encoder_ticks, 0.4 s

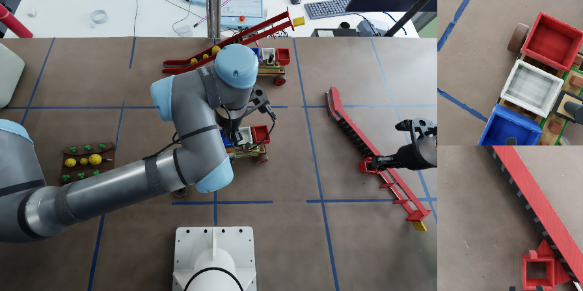R joints 41 -112 114 -54 116 63, 304 -562 84, 1 1 -100, -7 -100 -1, 25. L joints -28 -149 -83 -81 -109 -9, 415 -45 135, 0 0 -100, -88 -47 0, 1. Camera 184 -5 699, 32 -2 -95, -3 -100 1
2516,770,3340,1432,3368,2762,25,1732,355,1108,1124,810,1945,1

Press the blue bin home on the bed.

2516,770,3340,1432,3368,2762,25,1741,362,1150,1073,816,1925,0
